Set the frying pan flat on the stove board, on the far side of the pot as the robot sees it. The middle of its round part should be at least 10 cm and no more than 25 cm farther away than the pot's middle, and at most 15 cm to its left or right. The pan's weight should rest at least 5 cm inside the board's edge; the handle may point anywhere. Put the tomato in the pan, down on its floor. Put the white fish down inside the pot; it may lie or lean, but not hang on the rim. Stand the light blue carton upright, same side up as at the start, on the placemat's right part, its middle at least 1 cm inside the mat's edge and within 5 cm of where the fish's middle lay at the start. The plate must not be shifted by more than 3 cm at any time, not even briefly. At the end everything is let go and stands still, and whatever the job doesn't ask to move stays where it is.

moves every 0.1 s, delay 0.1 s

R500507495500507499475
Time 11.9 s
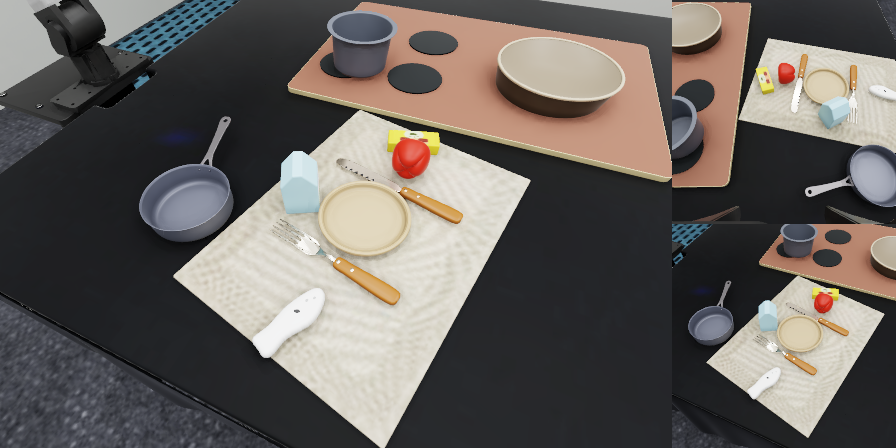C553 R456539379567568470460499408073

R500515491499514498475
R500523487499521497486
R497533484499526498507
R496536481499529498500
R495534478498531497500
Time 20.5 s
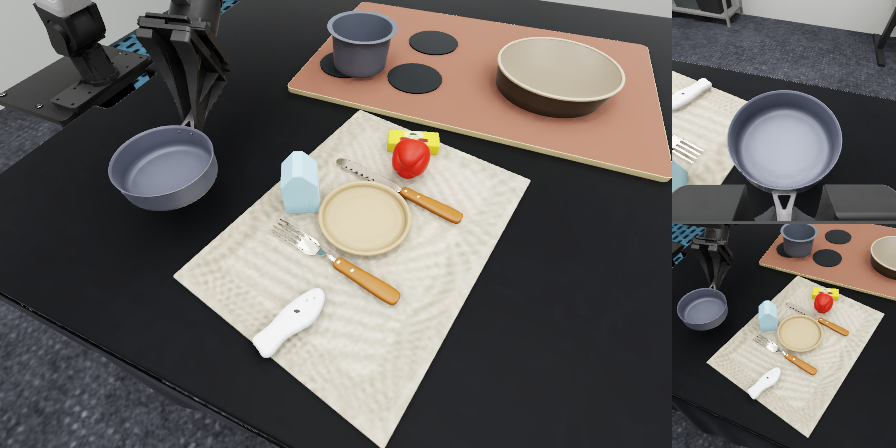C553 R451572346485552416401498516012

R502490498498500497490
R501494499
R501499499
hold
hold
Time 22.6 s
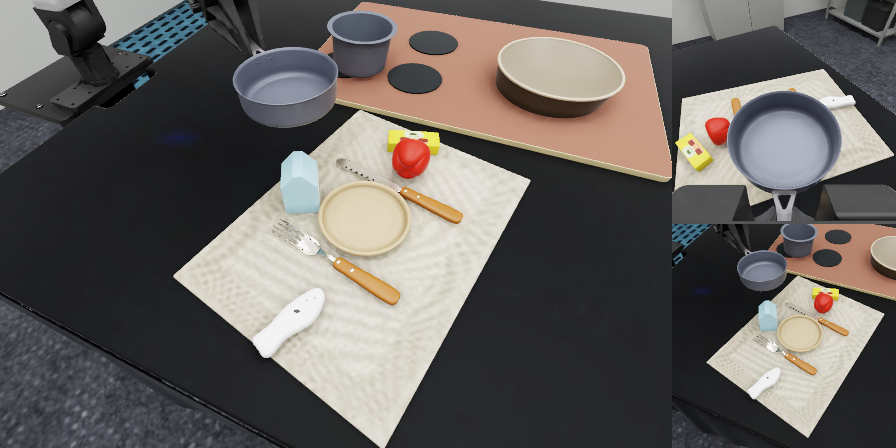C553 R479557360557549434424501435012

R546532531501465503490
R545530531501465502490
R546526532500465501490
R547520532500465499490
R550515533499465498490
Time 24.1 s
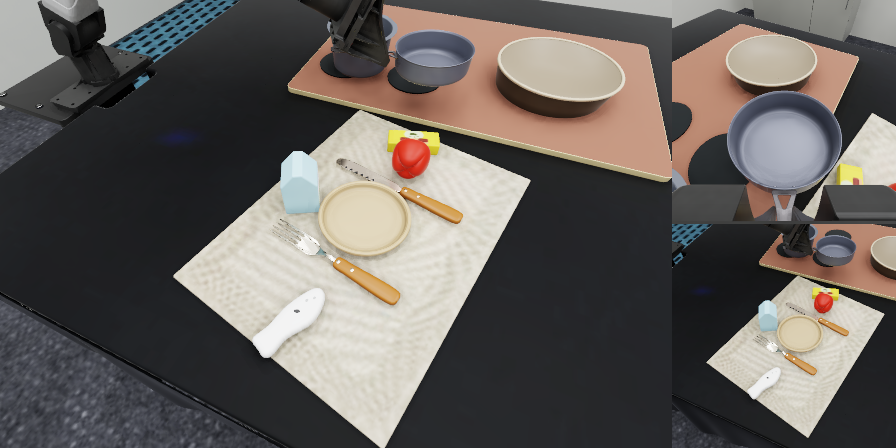C553 R522571382586550514518498402012

R508537529502479505490
R504537525502485504490
R504535522502488503490
R505533519503490503490
R505530517502491502490
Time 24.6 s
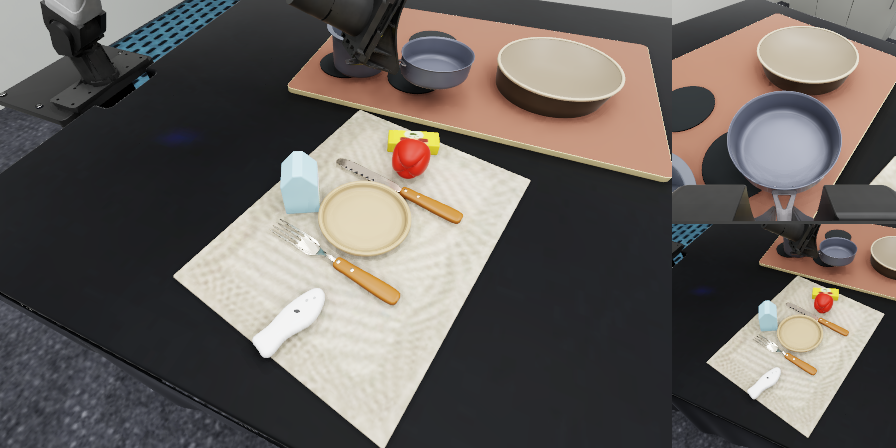C553 R524578387581552525530499405012

R506527515502492501490
R505525514502492500490
R505525514502493500490
R506525513502493499490
R506522513502493499490
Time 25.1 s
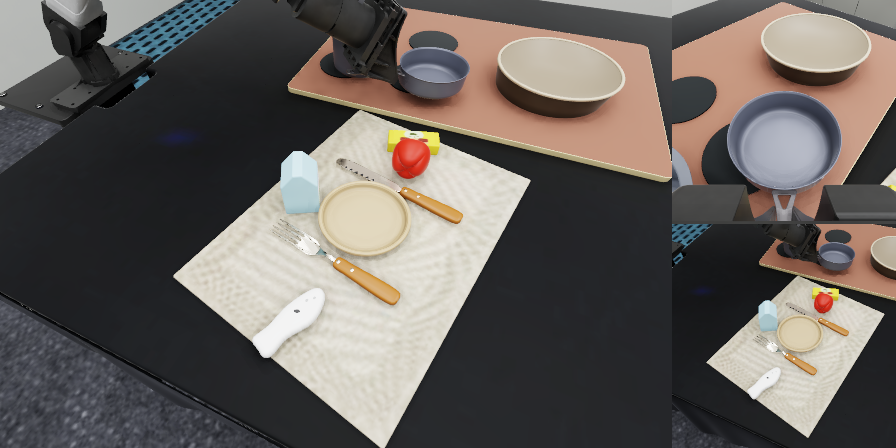C553 R524582388580554527532500405012

R506519513501493498490
R505517513501493498490
R505515512501493498490
R505516512501493498490
R505516513502493499490
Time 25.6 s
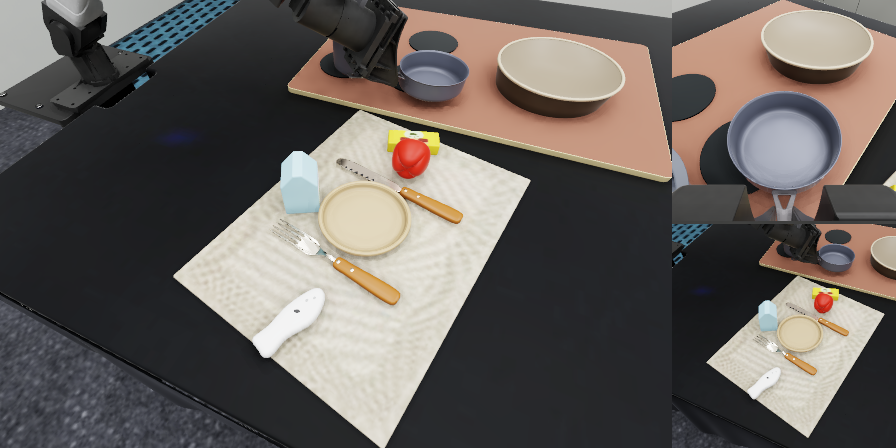C553 R525583388580553528533500406012

R503515511502495499490
R502510508501496500490
R501503504
hold
hold
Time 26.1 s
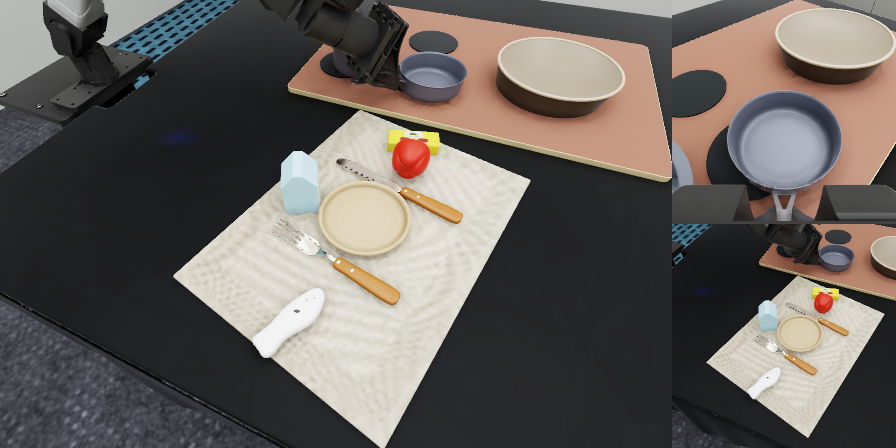C553 R526586391579552533538501407012

R499502499
R499502499
R499502499
R499502499
R499502499
R499502499
R499502499
R499502499
R499501499
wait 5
R499501499500501500521
R499501499500501500521
R499501499500501500520
R499501499
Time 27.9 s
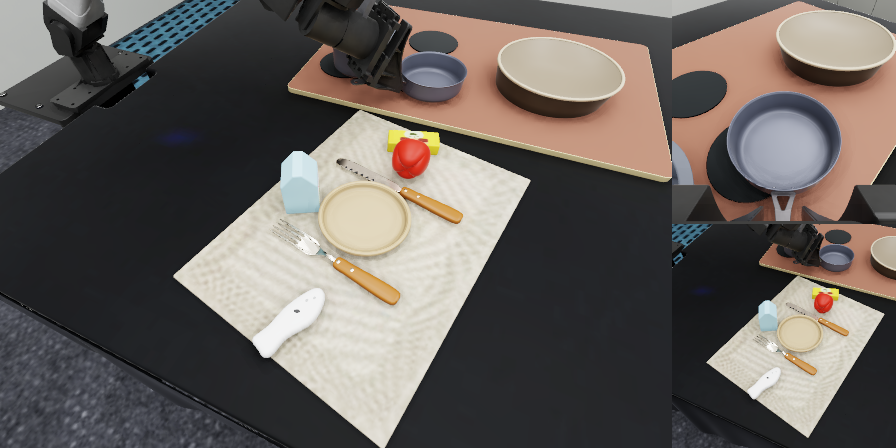C553 R526586391579552533538500407034

R498502499
R498502499
R498502499
R498502499
R496491498
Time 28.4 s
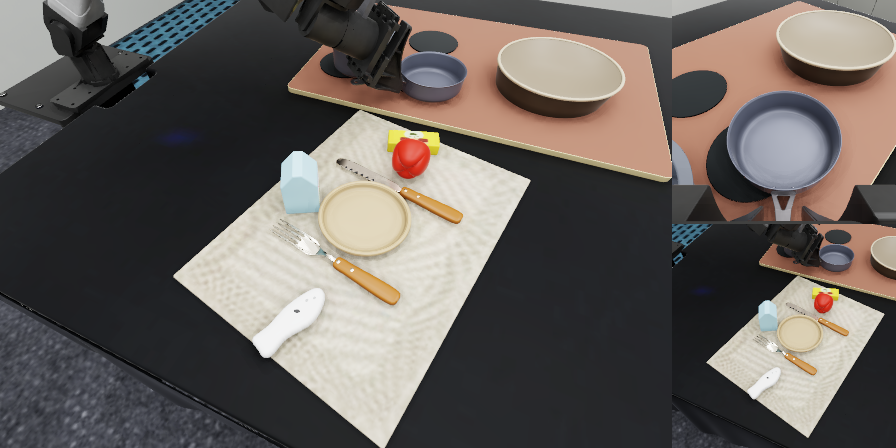C553 R526587391579552533538500407032

R495480497
R491463495
R487446493
R485439482
R487435470499501498500
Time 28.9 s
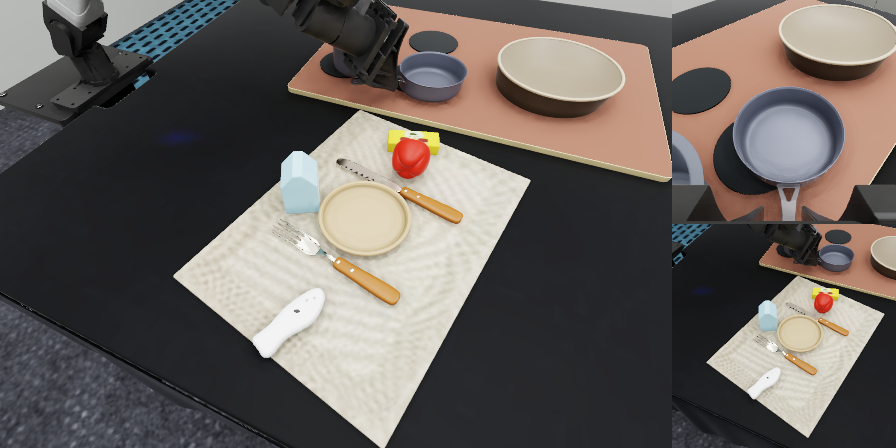C553 R523583391577554533537503407032

R490447458499502498500
R489463455
R487476457500500501500
R488485460500499502540
R490492462501499503540
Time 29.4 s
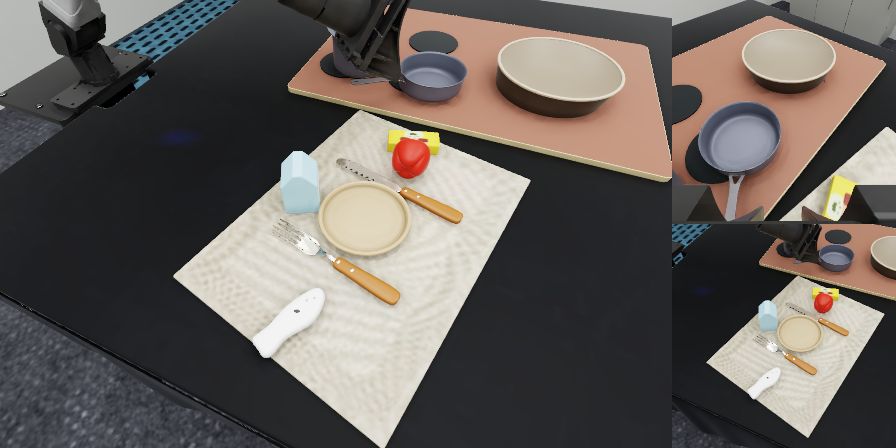C553 R521569371582552525530498405045

R490501463502498505529
R489508462503498506507
R487511463503499506500
R487509467503499506500
R489506478503498505500
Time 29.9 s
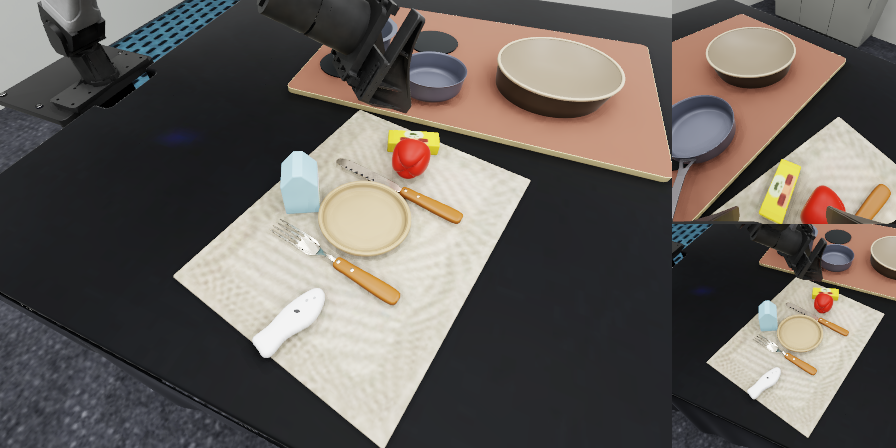C553 R520569353582554520526497404075

R494506484503497504500
R495507489503496503500
R496509490504497503500
R495510491504497503500
R494508491504498503500
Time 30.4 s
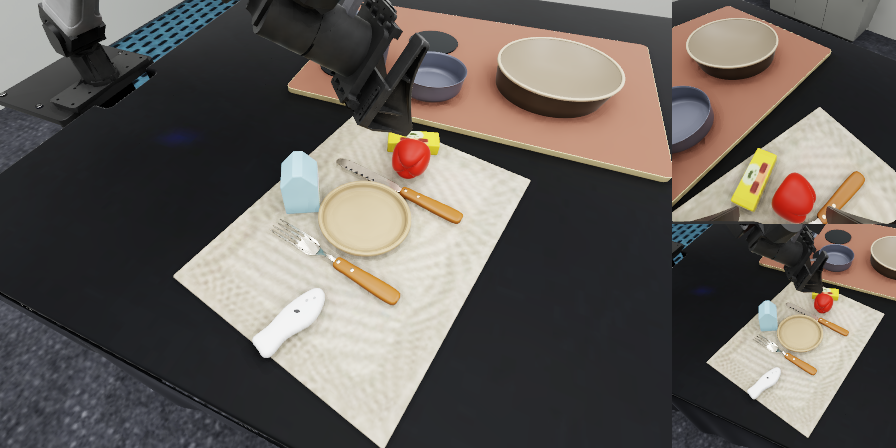C553 R520570345581555520526497403075

R495505494503498502500
R496505498503498502500
R498507500503498502500
R500509500503498502500
R500510500503498502500
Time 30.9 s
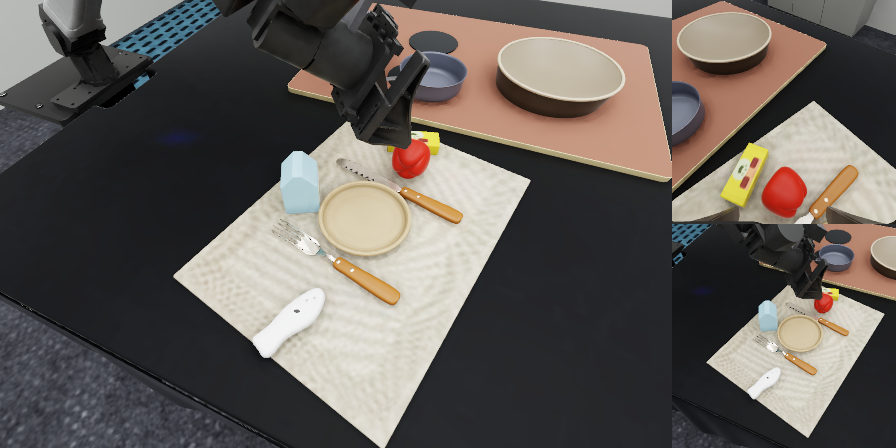C553 R520572343581556520525498403075

R499508501503498502500
R497505502503498502500
R497501502502498501500
R497499502502498501500
R497500502502498501500
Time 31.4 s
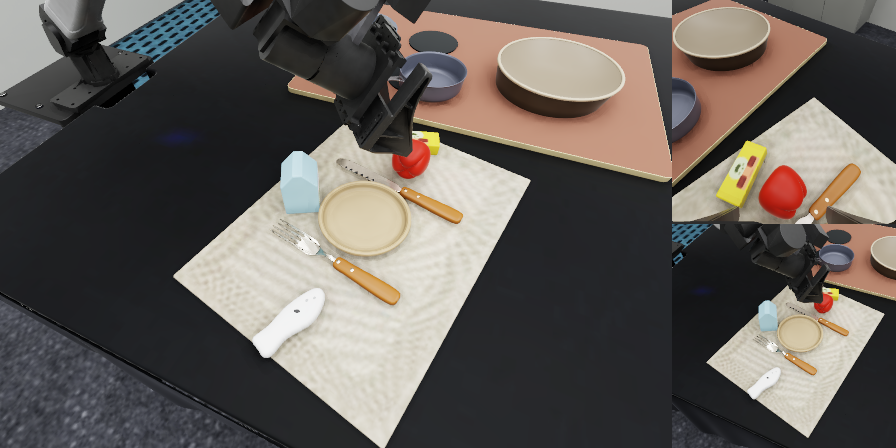C553 R520574343580556520525499403075

R497500502502498501500
R498500502
R498502502
R498503501
R498503500
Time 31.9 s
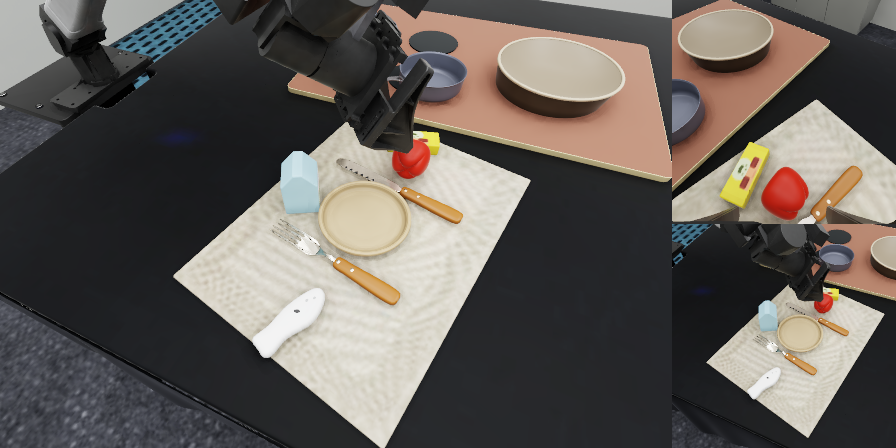C553 R520574343579557522527500404075

R499501499
hold
R501498499
R501497499
R501498500
R501498500
R501498500
R501498500
R501498500
R501498500
R501498500
R501498499
R501498499
R501498500
R501498500
R506507500
R512515501
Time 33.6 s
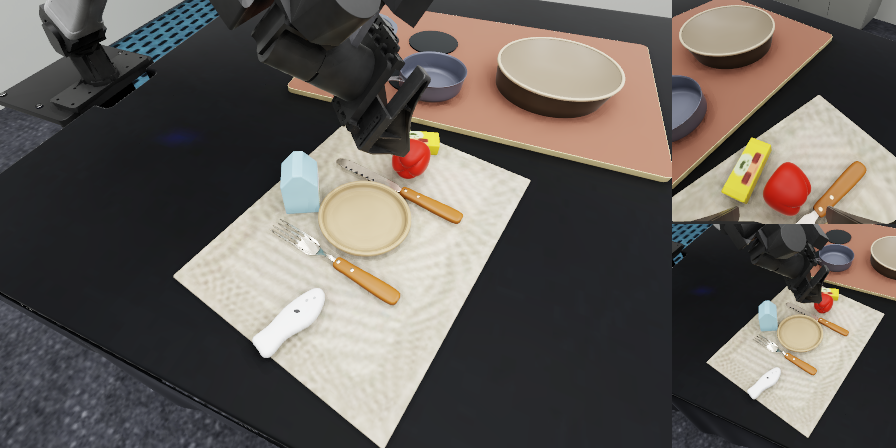C553 R519574343579557523527501404075

R516522501
R517527501
R516527503
R515522505
R515514506
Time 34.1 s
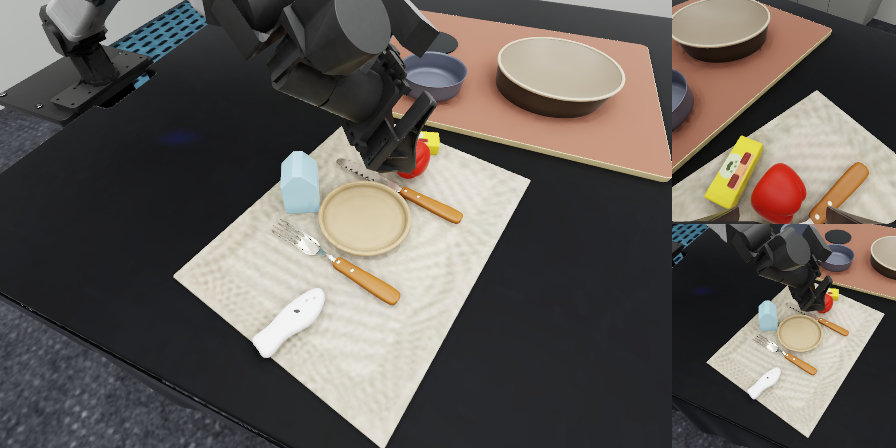C553 R522582342579557523527501404075

R513507504
R512507503
R511509502
R511513502500502500500
R510516503
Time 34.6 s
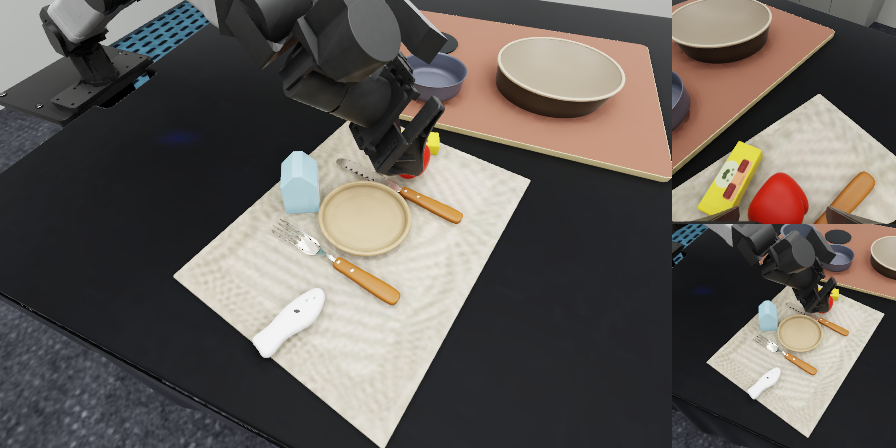C553 R525583342580556523528500404075

R509515504
R508512504
R507509503
R507506503
R506505502
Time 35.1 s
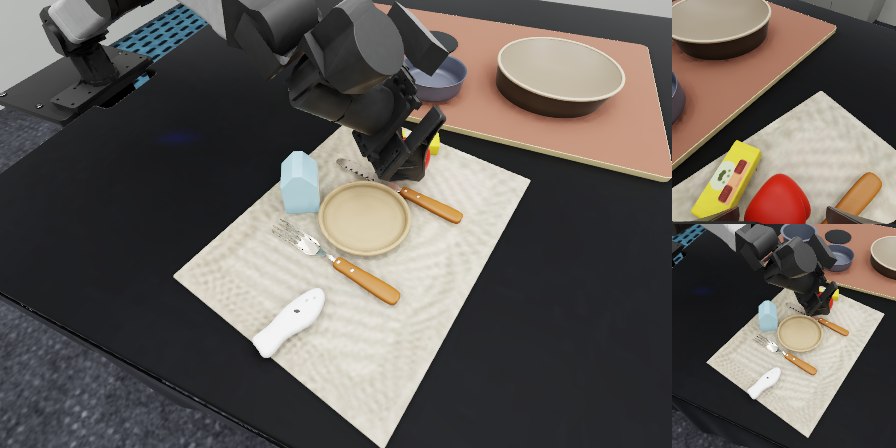C553 R526585343580556523528500404075

R506506502
R505506502
R503505502
R500503500
hold
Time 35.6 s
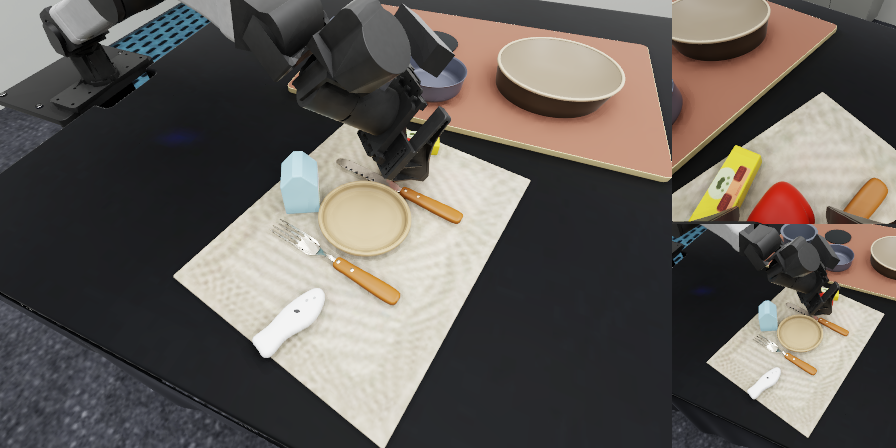C553 R528587344580556523527501404075

R499500498
R499500498
R499500498
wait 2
R499500499500500500460
R499500500500500500460
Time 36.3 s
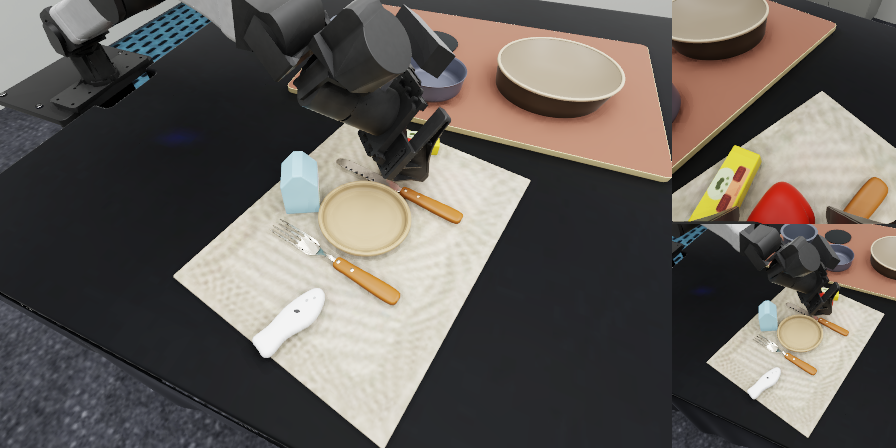C553 R528587344580556522526501404060

R500500500500500500460
R500500500500500500460
R499500500500500500460
R499500500500500500460
hold
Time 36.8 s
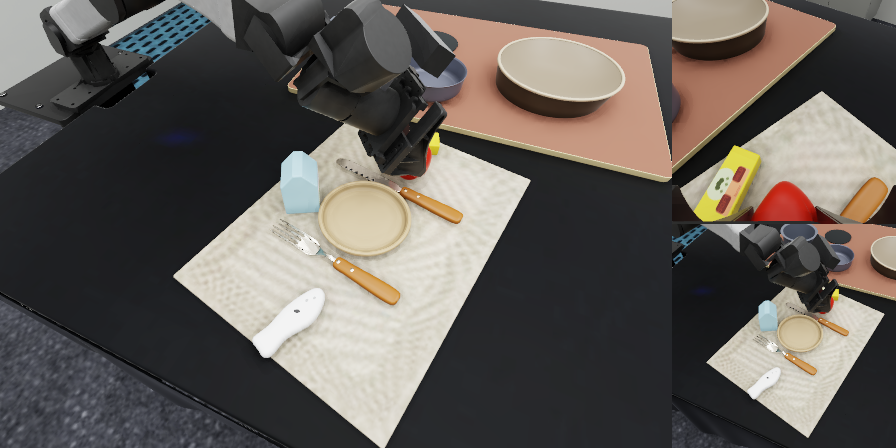C553 R528587344580556522526500404050

R496491501
R492481502
R487464503
R481446504
R479439504
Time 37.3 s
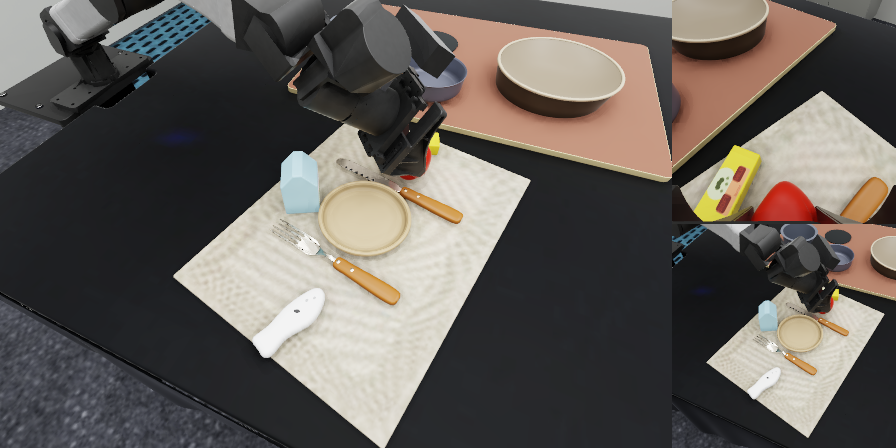C553 R527586344579557523526502404050

R480435503
R484446501
R488460501
R490469501
R491472502
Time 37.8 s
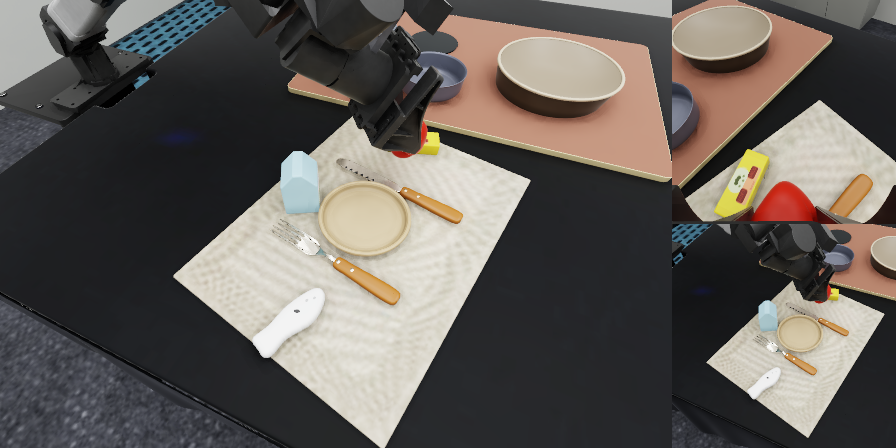C553 R524577345579558522526502403050

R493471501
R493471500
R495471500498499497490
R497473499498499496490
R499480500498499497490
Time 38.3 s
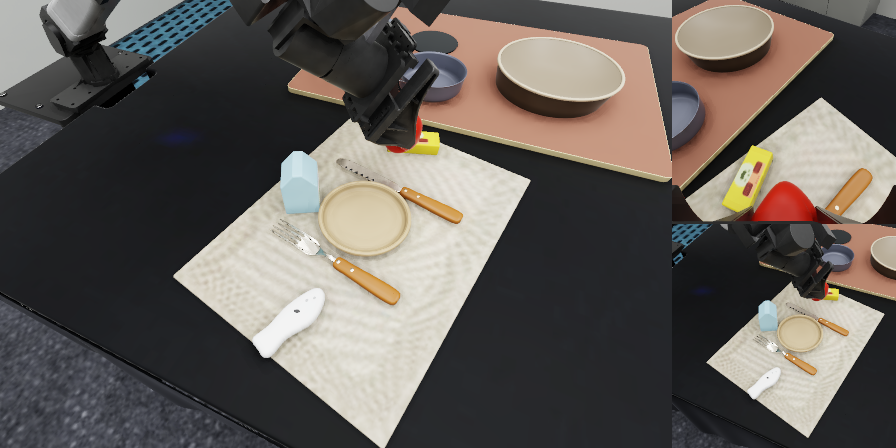C553 R522572344579558521525501403050

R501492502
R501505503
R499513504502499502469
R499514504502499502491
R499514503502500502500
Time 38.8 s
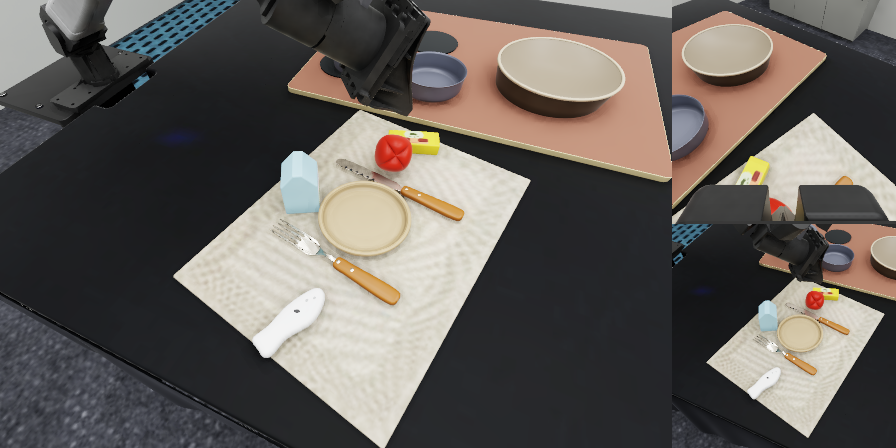C553 R522567344580555521526499403000

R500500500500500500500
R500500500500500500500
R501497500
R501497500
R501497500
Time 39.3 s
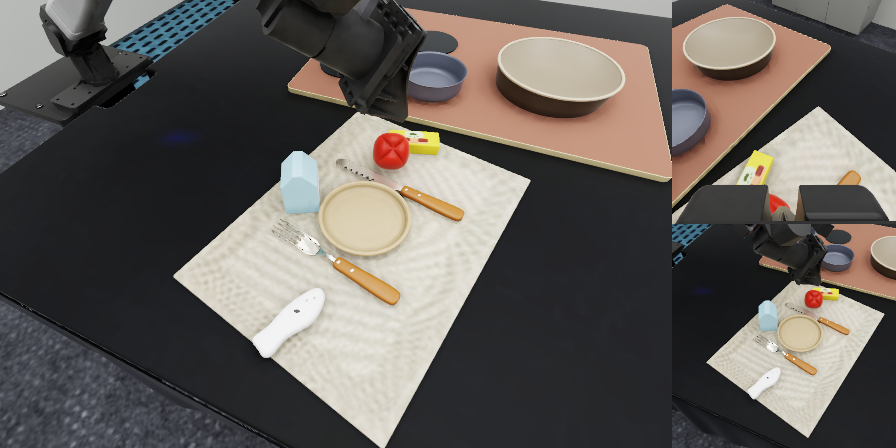C553 R522569345579557522526501403000

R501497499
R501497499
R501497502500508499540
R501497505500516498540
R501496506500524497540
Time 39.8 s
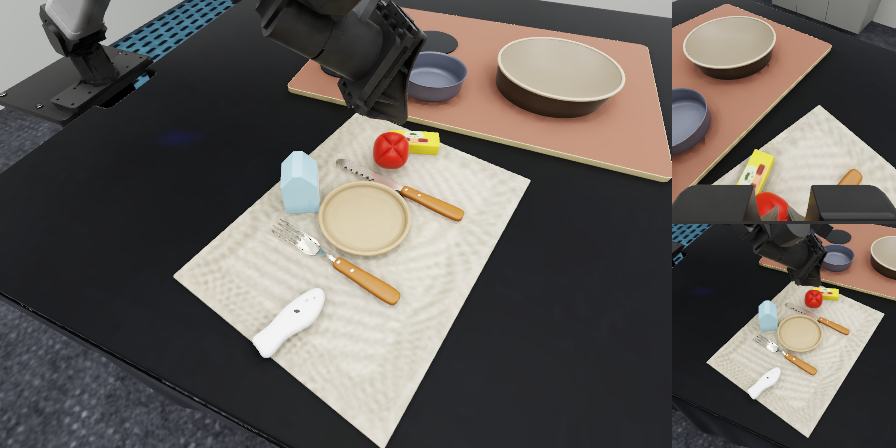C553 R519572346578559521523505403029

R509486501496529494540
R517479499494531491528
R517478497494533490517
R513482495495534491500
R509487493496535492500
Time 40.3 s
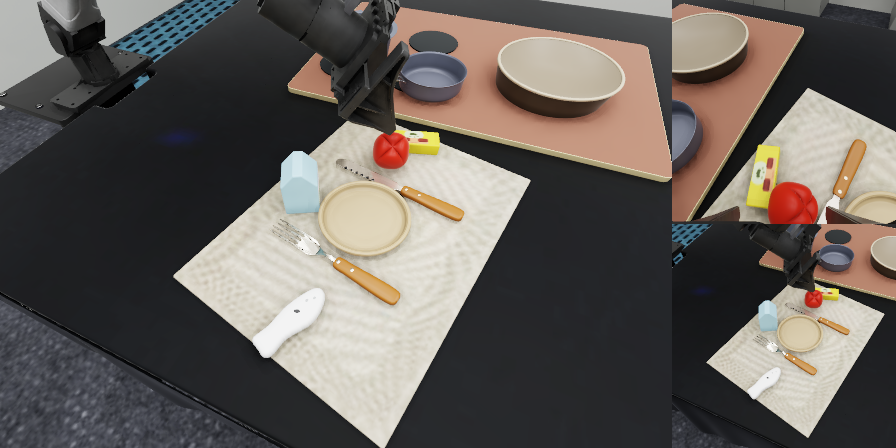C553 R518572352581559497494503400074

R507489493497535492500
R505491495497536493500
R504491497498536493500
R503490498498536493500
R500490498498536493500
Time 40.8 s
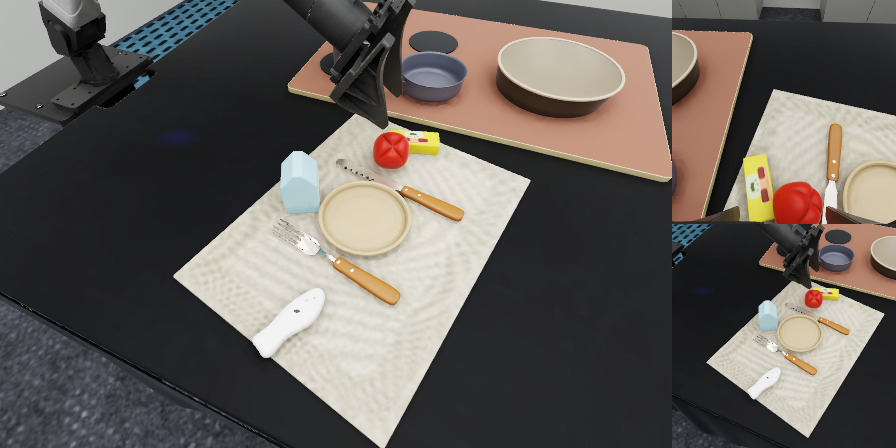C553 R520573355575558467460500408074

R498491497497536493500
R496494497497536493500
R495496498498536494500
R495500499498536494500
R495504499498535496500
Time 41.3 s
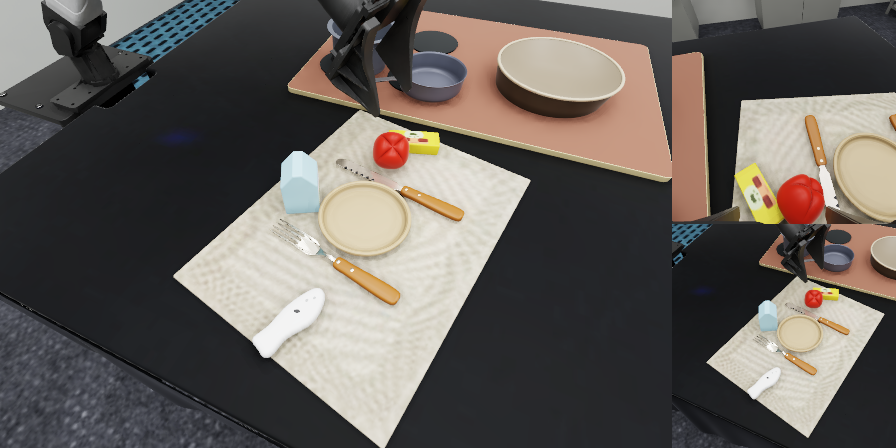C553 R520570357561553441430501428074

R496508497499527498500
R495521496499526501500
R491532495500526504500
R492534496500524504500
R492534498500524504500
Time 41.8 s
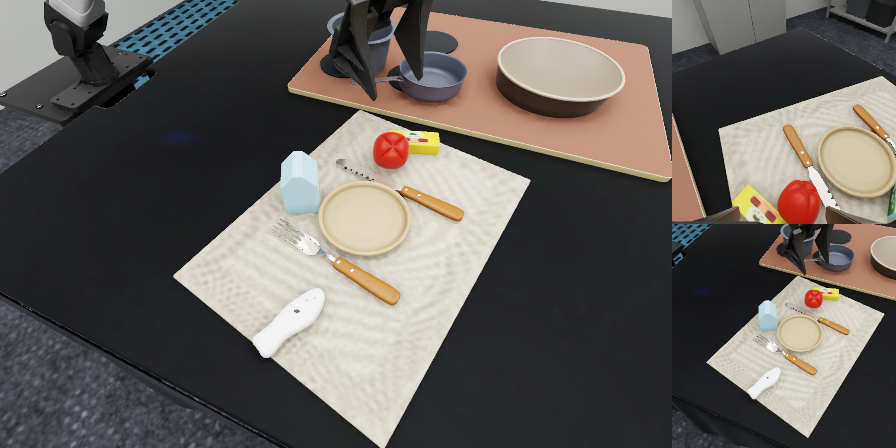C553 R521568356545549426413505450074

R492530498500524504500
R494524497499519503500
R492522498499514504500
R490523500499509505500
R494521500499506504500
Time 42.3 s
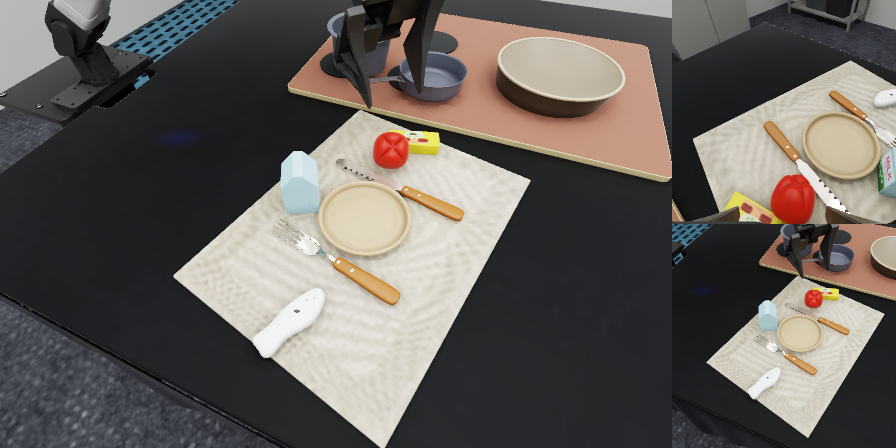C553 R520570356532550420406505466074

R497521501498505504500
R498520501498504503500
R499519501499503503500
R499512502
R500504500
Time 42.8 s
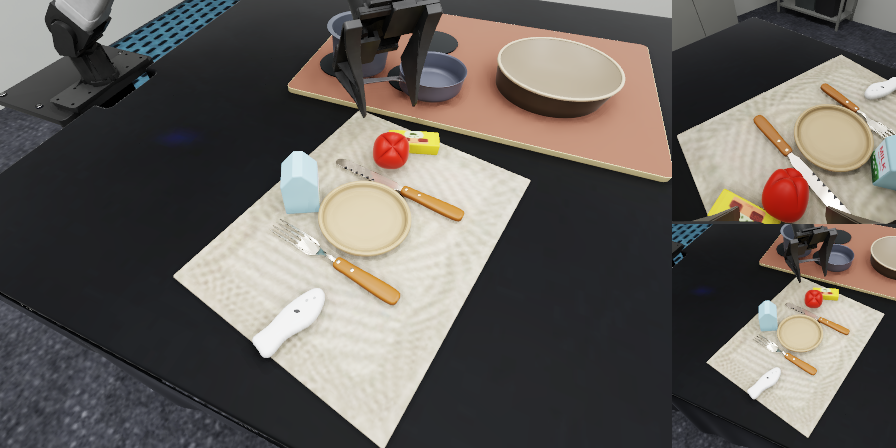C553 R519576356527551418405501469074

R501497499
R502495499
R502496499
R502497500
R501498500
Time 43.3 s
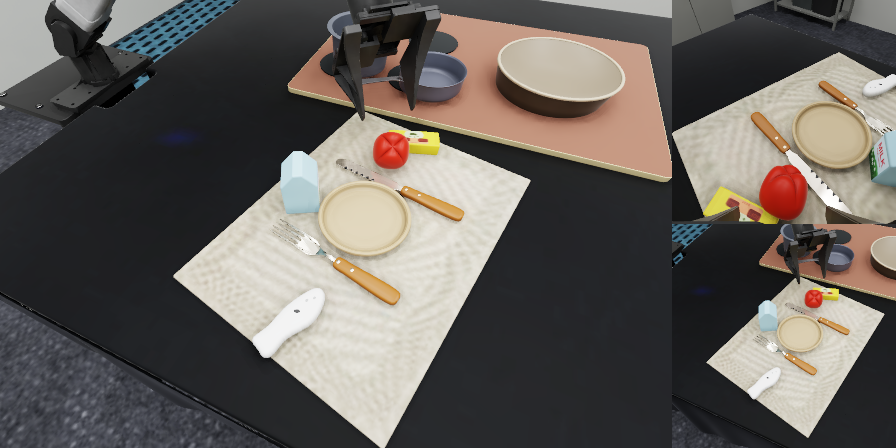C553 R519576356526550418405501470074

R501498500
R501498500
R501498500
R501498500
R501498500
R501498500
R501498500
R501498500
R501498500
R501498500
R501498500
R503506494
R505514488
R506521484
R505528483
R503534482501499503500
R501535484501499504500
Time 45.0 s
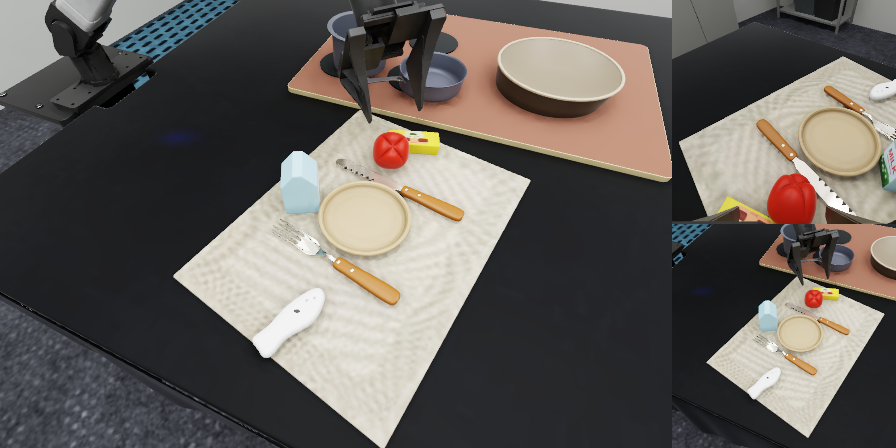C553 R521577353528548417405504470074

R500532487501499504500
R500526492502499504500
R500526493502499504500
R499526492502499504500
R500525490502499503500
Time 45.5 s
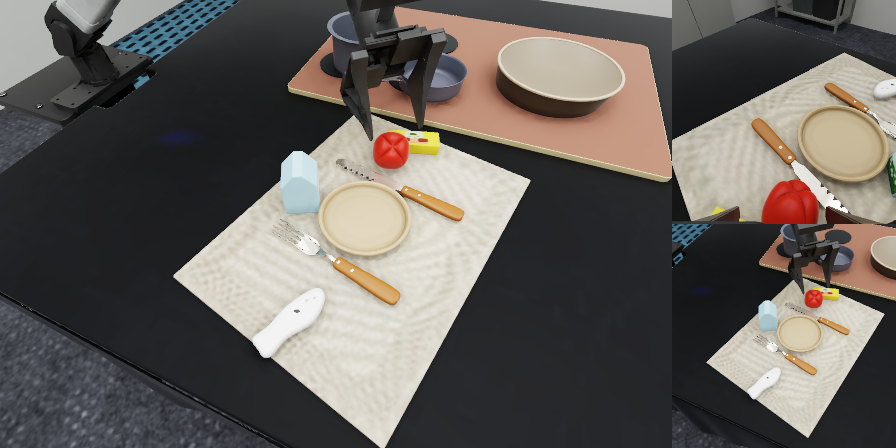C553 R522582351527548417404503471074

R501523489502499503500
R501521490502499502500
R500519492502498502500
R500516494501498502500
R500515495501498502500
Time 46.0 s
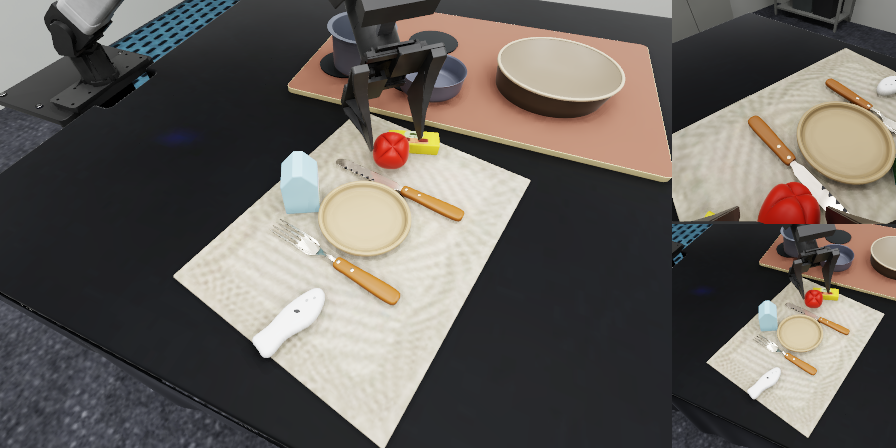C553 R523584349528548417405504470074

R498517496502499503500
R496518496502499504500
R496518497502499504500
R496516497502500504500
R497512499501500503500
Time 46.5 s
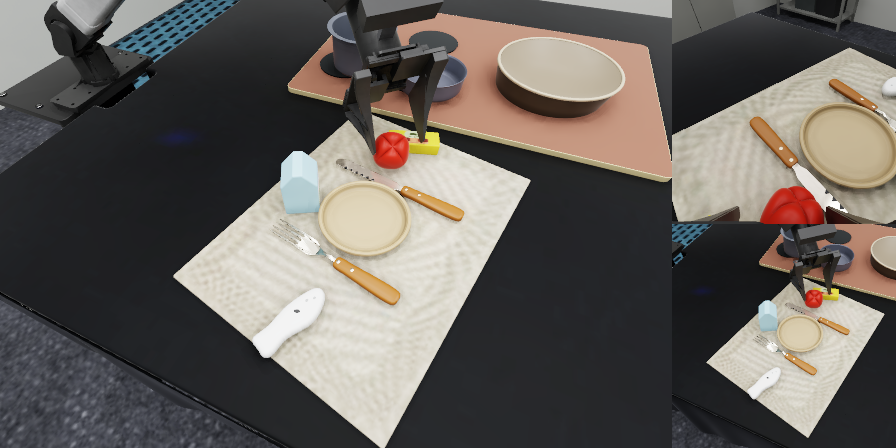C553 R522586348528549417405503470074

R498506501
R499500502
R500497502
R499497502
R499497502
R500497502
R499497502
R499497501
R499497501
R499497500
R499497500
R499497500
R499497500
R499497500
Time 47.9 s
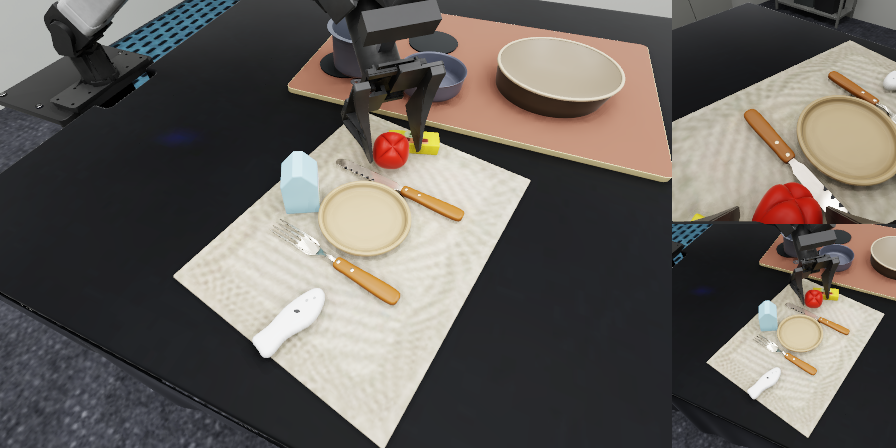C553 R522589347527550418405501470074

R500497499
R500497499
R500496499
R500496500500500499460
R501497500500500499460
R501497500500500499460
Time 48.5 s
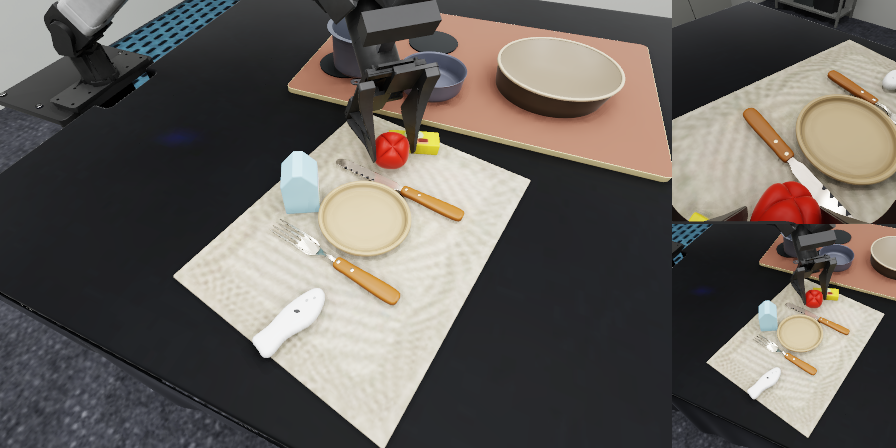C553 R522589347527550418405501470052

R501497500500500499460
R500497500500500499460
R501497500500500499460
R501497500
R500487502
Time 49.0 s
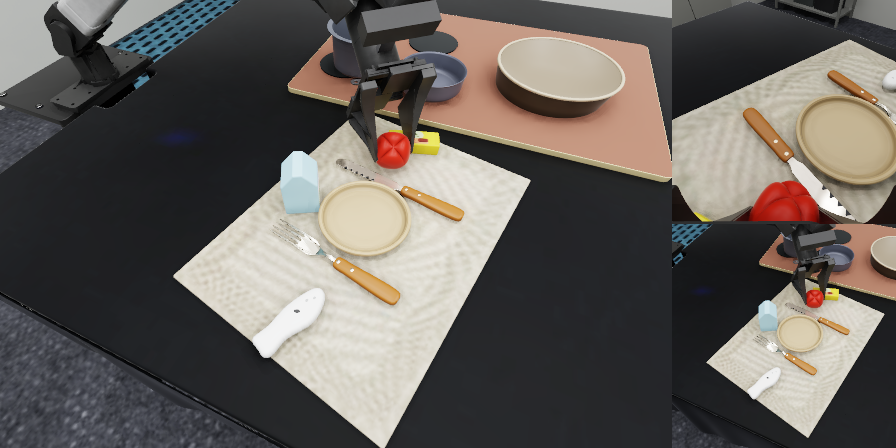C553 R522589347527550418405501470051

R499477503
R497460506
R498442508
R502437508499500496490
R504439508498500494490
R502457507499500496490
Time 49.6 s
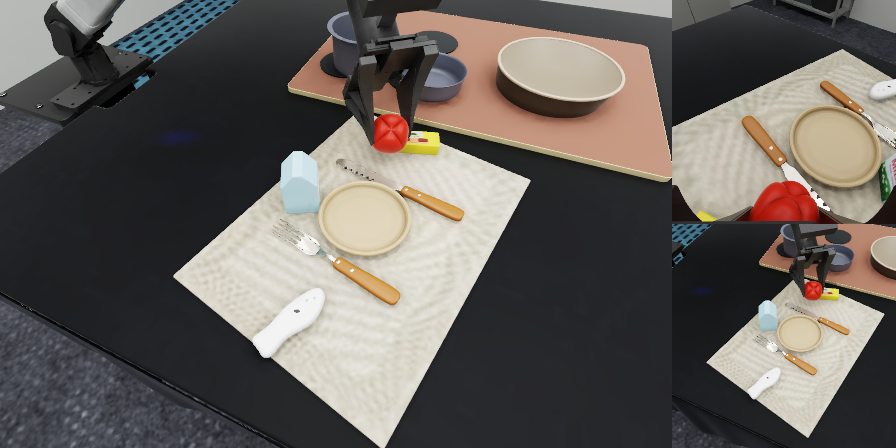C553 R520577349526551418405500469050

R500476506
R500488504
R500494503
R502493503
R504491502499501497490
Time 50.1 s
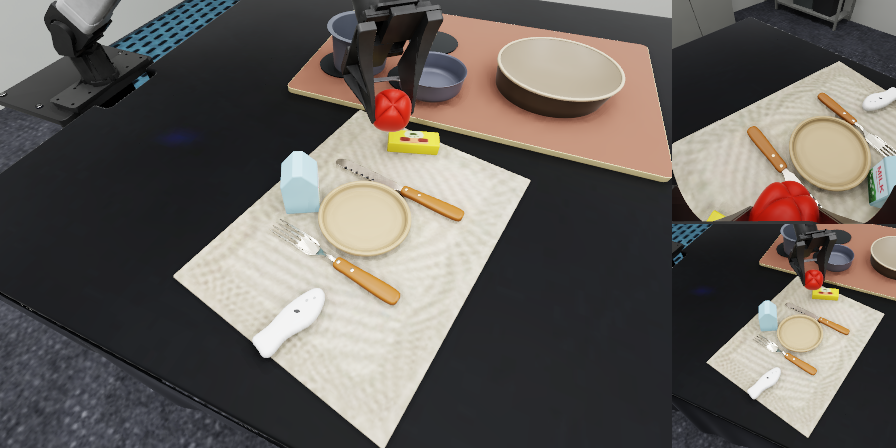C553 R519573350526552418405499469050

R504492502499501497490
R504494501
R501499501
R499502499
R498504498
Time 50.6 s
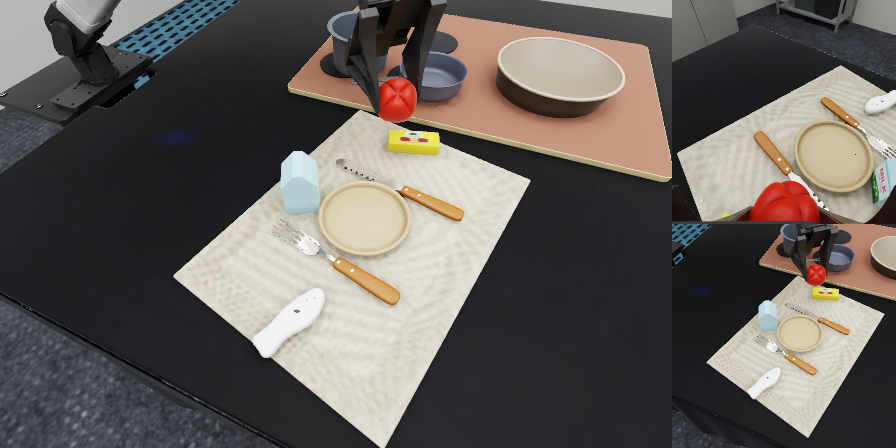C553 R521569350527550418405502470050

R499505499
R499505499
R499504499
R500504499
R500504499
R500504499
R500504499
R500504499
R500503499
R500503499
R500504499
R500503499
R500503500
R500503500
R506503509500496500490
R511502517500492501490
R518501530500487500490
R525500541500481500490
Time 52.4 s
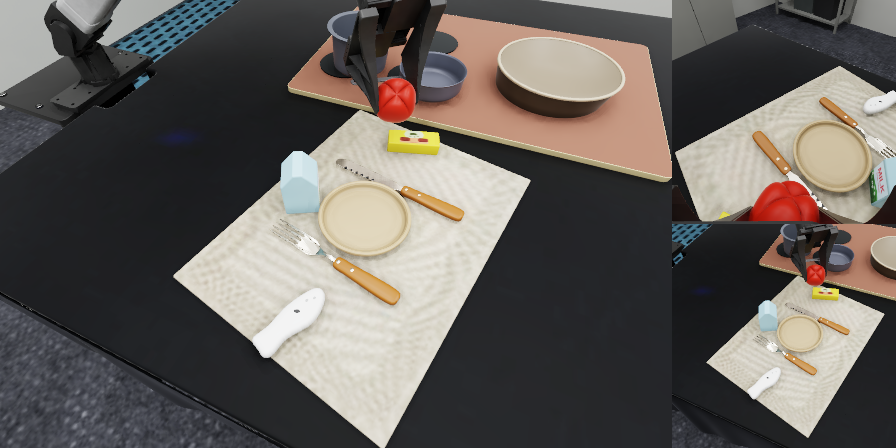C553 R521570352528550418405500468050

R530497549501478499490
R533486551502476497490
R535476548502476494490
R534474546502476494490
R533474546501476495490
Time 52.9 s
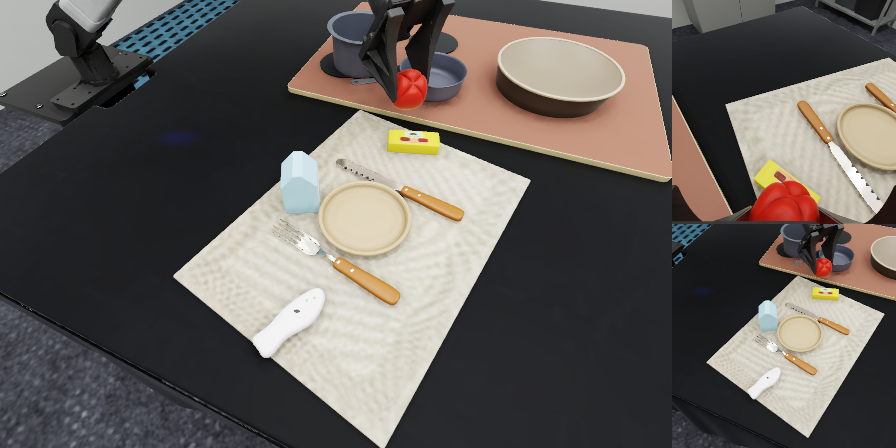C553 R530575369544553428416496446050

R533474547501476495490
R534473549501476494490
R536473550502476493490
R536484549502476494490
R533496546502477496490
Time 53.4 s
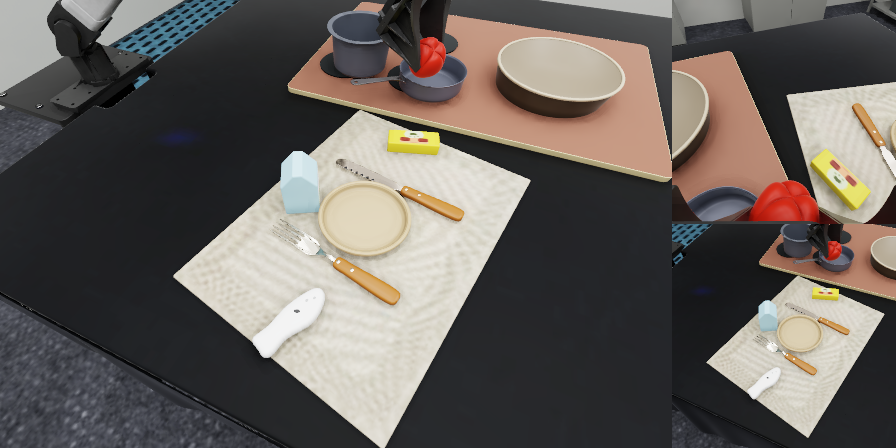C553 R539569385561553441431499428050

R525506534501482499490
R517519525501487500490
R513521517501492499490
R511520513501494498490
R510519513501495498490
